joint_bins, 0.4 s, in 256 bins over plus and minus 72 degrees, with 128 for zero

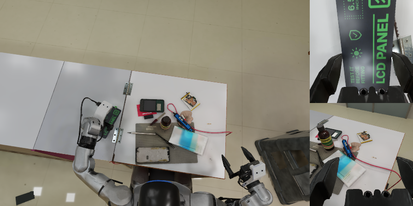R joints 11 -43 -83 -42 27 83 83, 177 -282 211, 89 36 -27, 36 -93 -4, 84. L joints -70 69 -57 22 -42 75 -46, 327 264 45, 26 -14 -95, -40 -91 3, 72. Camera 74 36 1017, 35 -1 -94, 2 -100 2

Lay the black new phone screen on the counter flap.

128 128 128 128 128 128 128 255 133 115 140 151 127 127 145 187
